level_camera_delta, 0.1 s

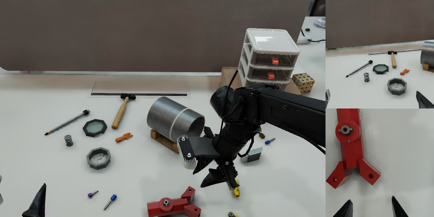R 94 528 388, -41 91 -5, -18 -2 98, 41. L -266 426 287, 12 -3 99, 99 3 -12, 88. Camera 606, 0 63 77, 100 0 0

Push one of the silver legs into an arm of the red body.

R550501532501495484501 L500500500
